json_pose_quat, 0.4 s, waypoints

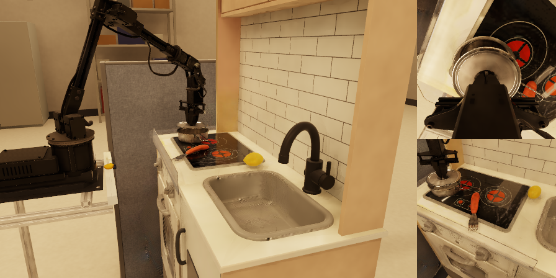R 320 155 65, -3 -1 -100, 53 -85 0, 3. Camera 74 -732 287, 30 91 -29, 95 -32 0
{"arm": {"position": [0.320, 0.155, 0.065], "rotation": [0.003, 0.962, 0.274, -0.016], "gripper": 0.003}}

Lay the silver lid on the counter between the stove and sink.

{"arm": {"position": [0.312, -0.003, 0.072], "rotation": [0.004, 0.961, 0.275, -0.006], "gripper": 0.000}}
